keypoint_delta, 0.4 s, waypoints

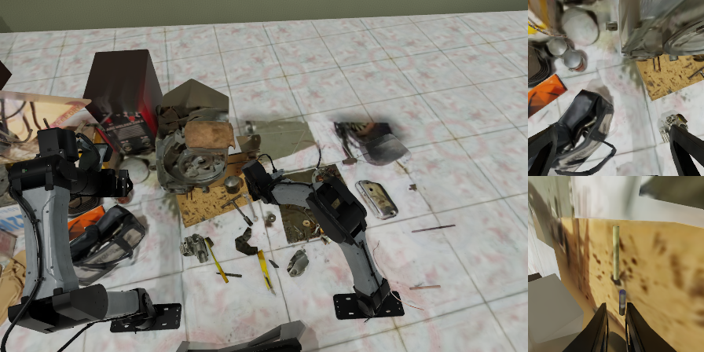R -64 901 596, -29 70 66, 27 72 -64, 18. L -419 630 406, -1 89 46, 100 0 2, 98. Camera 929, -2 82 57, 100 2 0

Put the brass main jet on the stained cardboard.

R503464500502499504506505498 L500500500
